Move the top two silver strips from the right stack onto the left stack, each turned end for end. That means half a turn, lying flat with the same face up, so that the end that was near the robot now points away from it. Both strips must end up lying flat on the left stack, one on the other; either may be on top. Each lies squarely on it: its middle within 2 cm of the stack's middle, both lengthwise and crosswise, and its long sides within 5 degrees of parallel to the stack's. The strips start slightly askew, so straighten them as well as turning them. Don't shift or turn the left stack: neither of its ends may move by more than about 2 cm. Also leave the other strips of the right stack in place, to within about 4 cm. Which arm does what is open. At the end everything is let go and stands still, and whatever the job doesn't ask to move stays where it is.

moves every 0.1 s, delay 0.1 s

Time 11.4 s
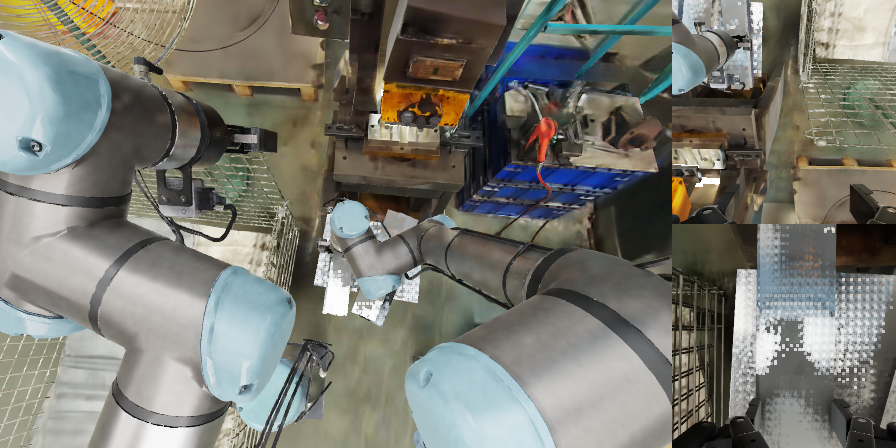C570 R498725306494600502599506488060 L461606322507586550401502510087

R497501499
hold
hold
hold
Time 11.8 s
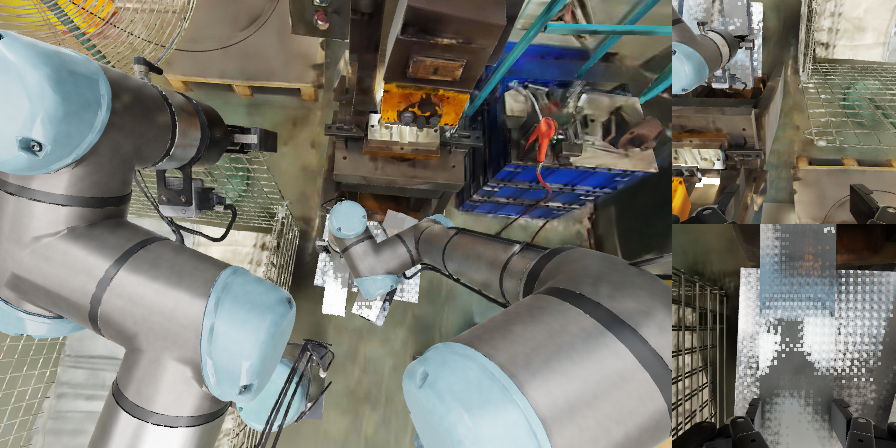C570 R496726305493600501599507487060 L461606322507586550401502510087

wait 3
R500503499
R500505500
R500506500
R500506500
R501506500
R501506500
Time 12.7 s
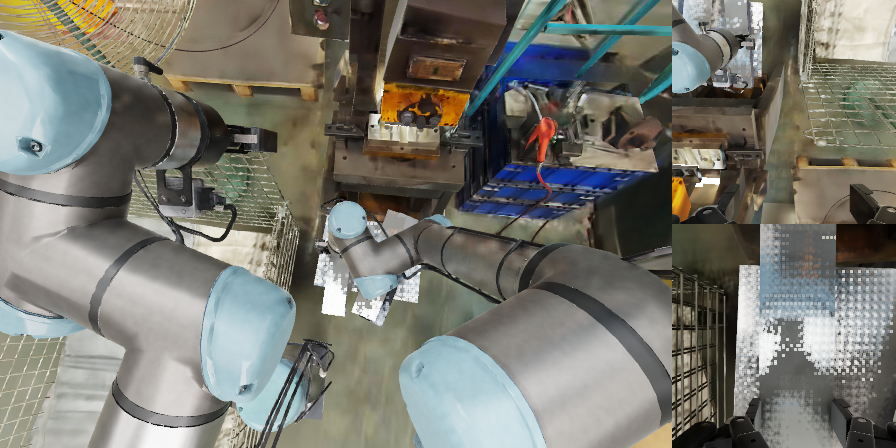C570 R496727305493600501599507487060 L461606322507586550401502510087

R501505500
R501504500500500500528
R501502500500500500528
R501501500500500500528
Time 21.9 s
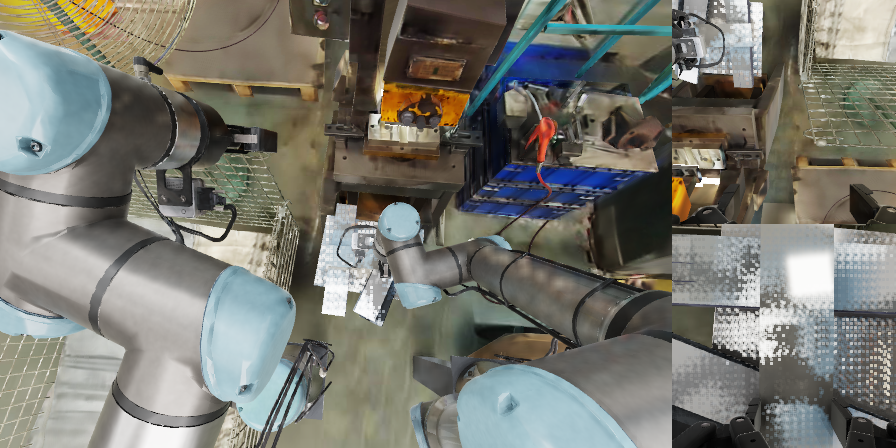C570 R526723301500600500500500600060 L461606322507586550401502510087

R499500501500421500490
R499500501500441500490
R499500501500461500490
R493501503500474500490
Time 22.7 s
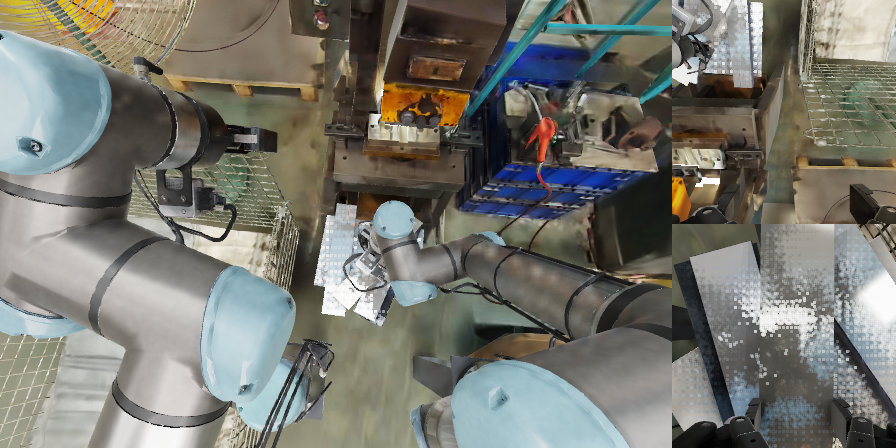C570 R522723303499600500423499564060 L461606322507586550401502510087

R413508508503445505490
R425507504503454505490
R446505502502468503490
R467504500501480502490
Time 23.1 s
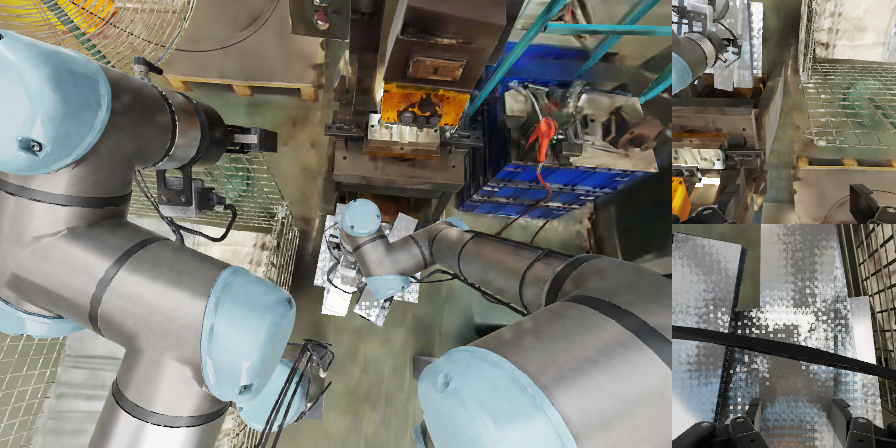C570 R505725305495600501405495530060 L461606322507586550401502510087

R482502500500489501490
R491501500500495501490
R495501500
R497501500
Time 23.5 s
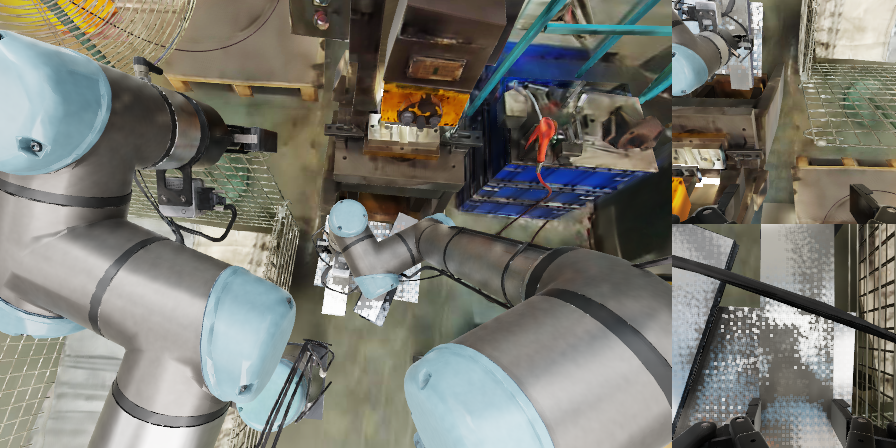C570 R497725305493600501401493514060 L461606322507586550401502510087

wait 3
R499502501
R499504501
R500506501
R500506500
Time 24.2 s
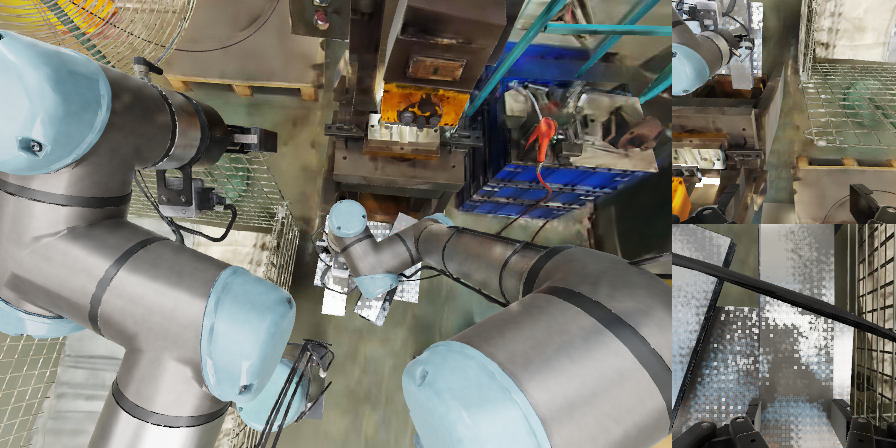C570 R496726306493600501401493513060 L461606322507586550401502510087

R500506500
R500506500
R501505499
R501503499500500499528
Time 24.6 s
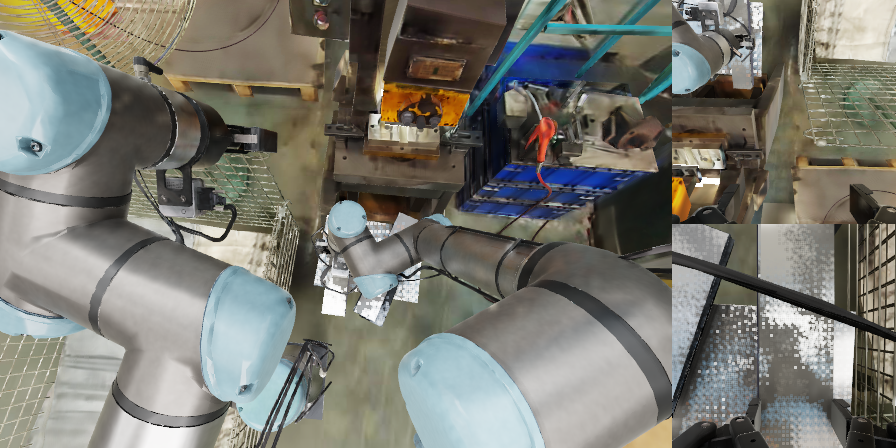C570 R496727306493600501401493513060 L461606322507586550401502510087

R501502499500500499528
R501501499500500499528
R501501499500500500528
R501501500500500500527
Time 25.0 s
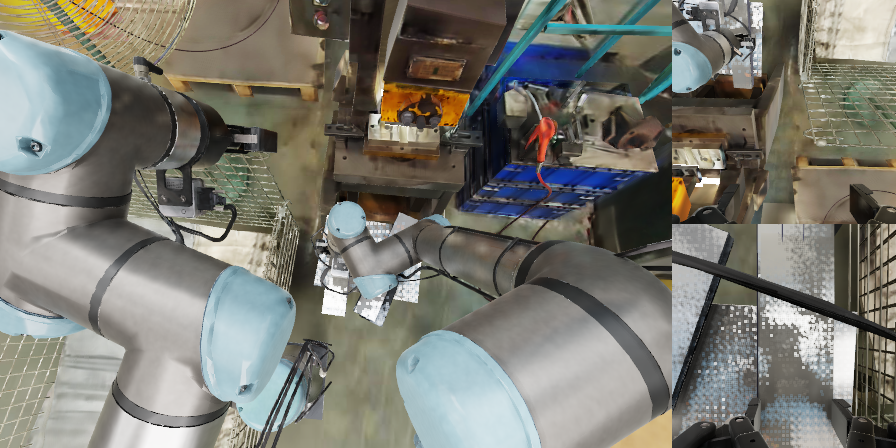C570 R496728306493600501401493513069 L461606322507586550401502510087

R501500500500500500510
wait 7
R500494500
R500488500
R500488500
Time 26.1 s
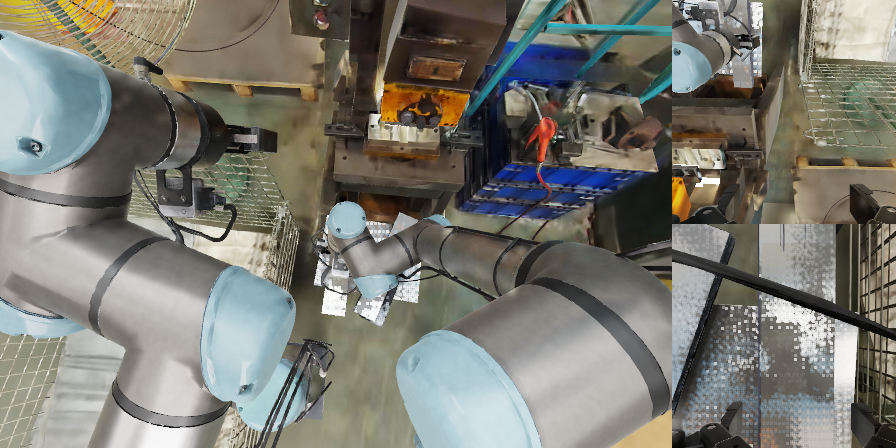C570 R497728306493600501401493513088 L461606322507586550401502510087

R500490500
R499494501
R499496501
R499498501
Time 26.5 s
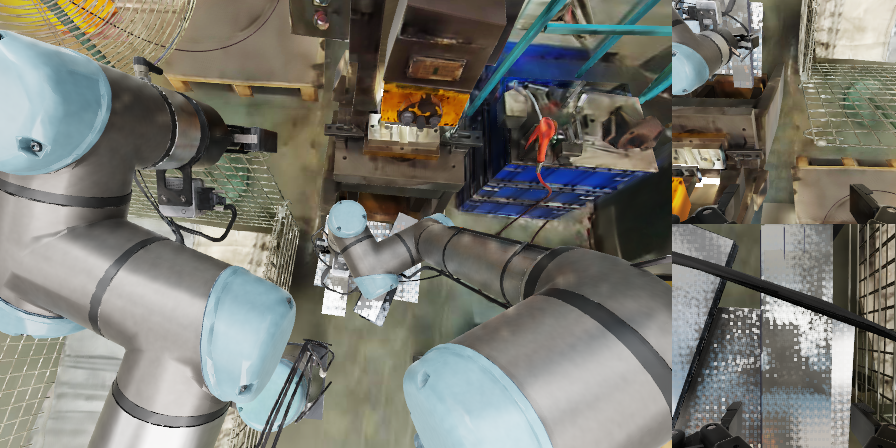C570 R497725305493600501401493513088 L461606322507586550401502510087

R499499501
R499499502
R499499501
R499499501
R499499501
R499499501
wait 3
R503492505
R513473512502500499500
R530444522504500499500
R550413528507500498500
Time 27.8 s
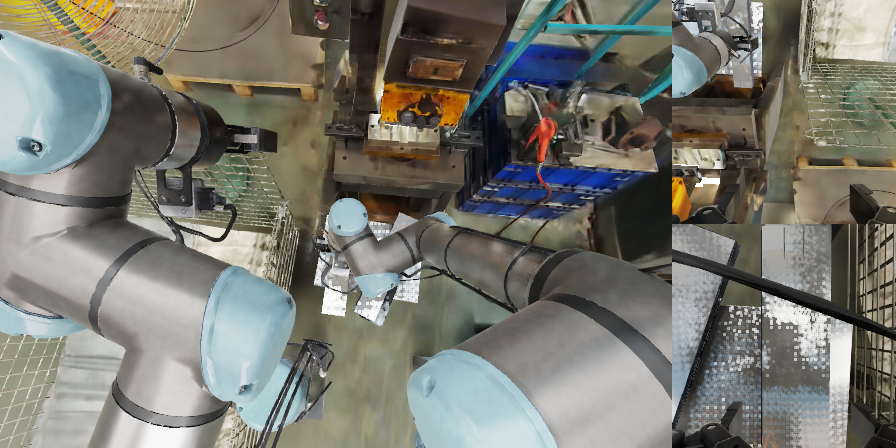C570 R498723306493600501401493513088 L461606322507586550401502510087

R569387528509500496500
R559405520508500497500
R570396511508500496500
R576395500508501495500
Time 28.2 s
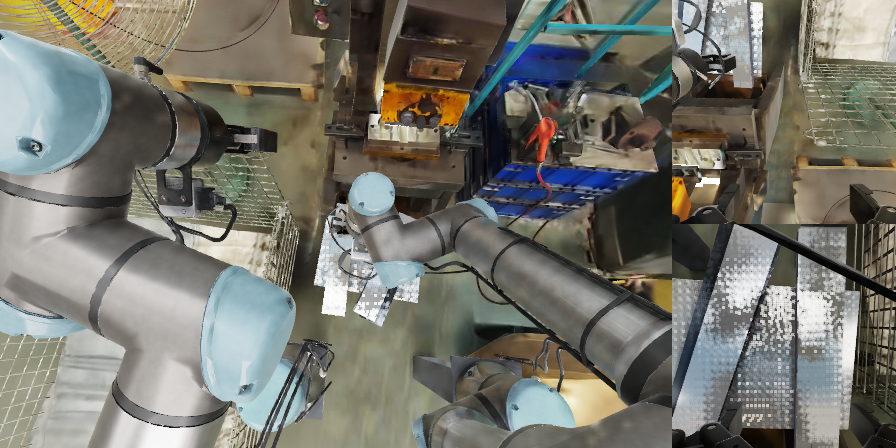C570 R510700313495600508401494512088 L461606322507586550401502510087

R561417497506501496500
R564417488506501495500
R558427483506501495500
R549441482505500496500
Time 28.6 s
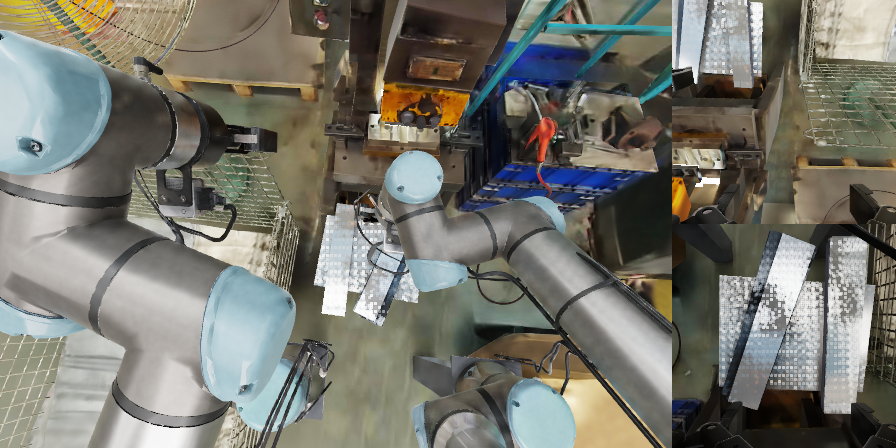C570 R526678313499599513401497513088 L461606322507586550401502510087

R535458485504500497500
R521475490
R511488494
R506495497
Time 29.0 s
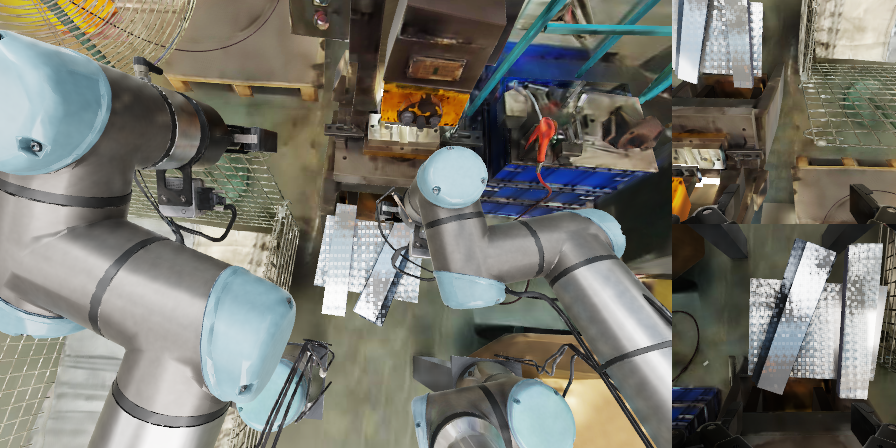C570 R536666309502598517401499513088 L461606322507586550401502510087

R503499498
R502500499
hold
R501501499
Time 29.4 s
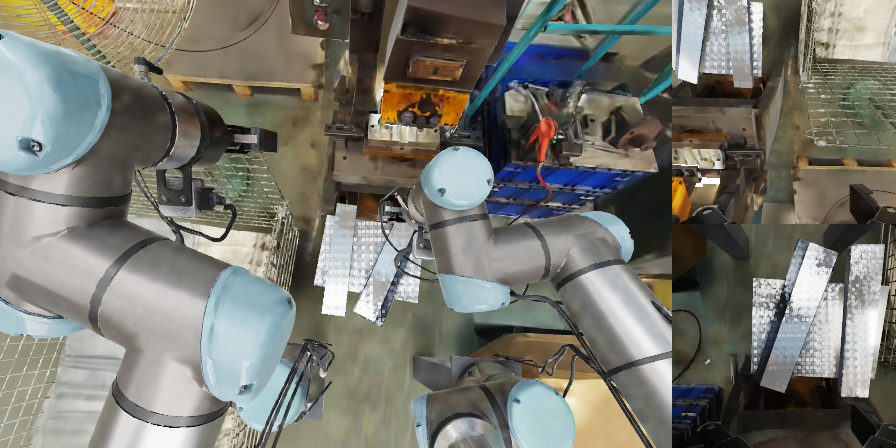C570 R536665309502598518401499513088 L461606322507586550401502510087

R501502499
hold
hold
hold
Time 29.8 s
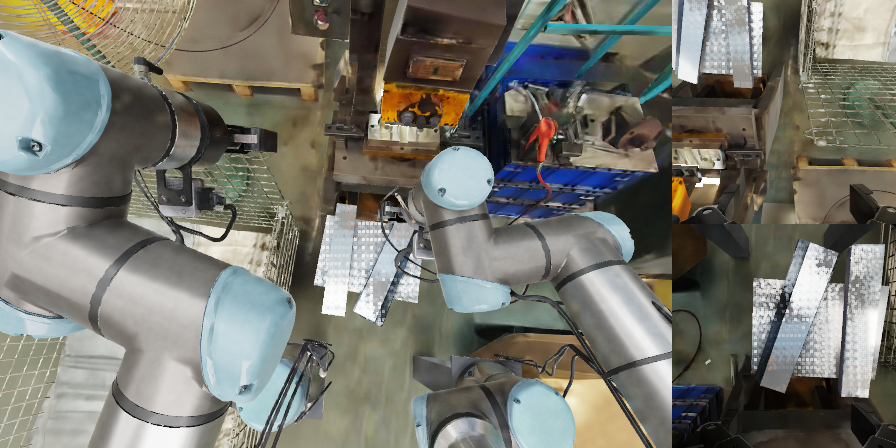C570 R537665309502598518401500513088 L461606322507586550401502510087

hold
hold
hold
hold
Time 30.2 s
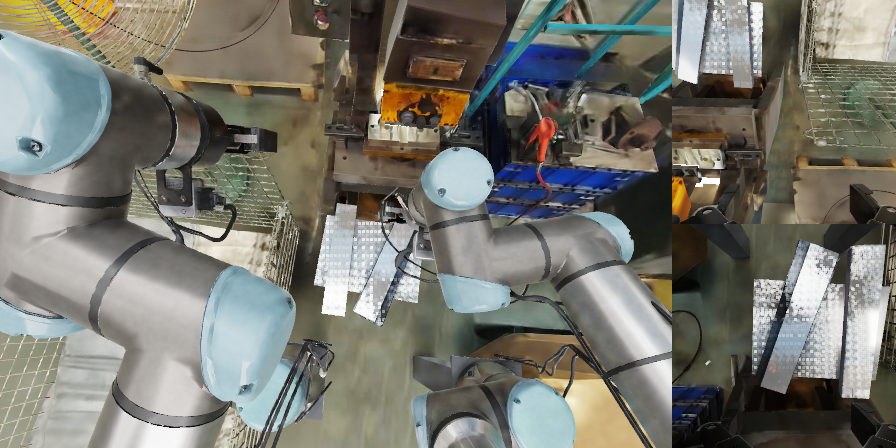C570 R537665309502598518401500513088 L461606322507586550401502510087

hold
hold
hold
hold
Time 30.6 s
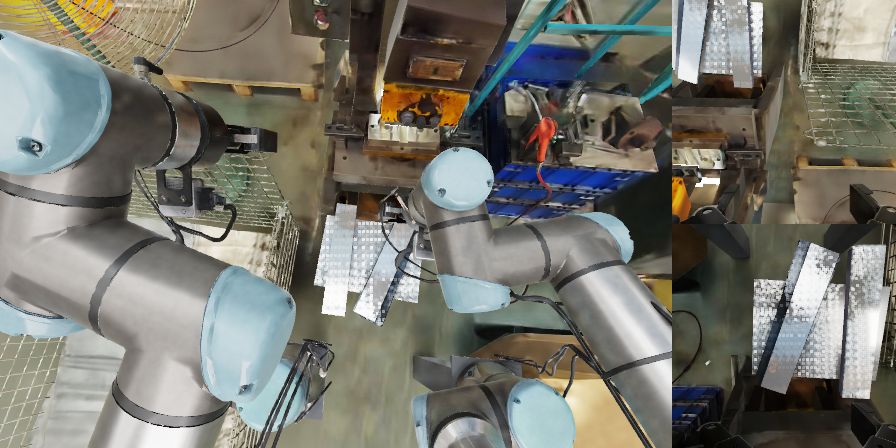C570 R537665309502598518401500513088 L461606322507586550401502510087

done
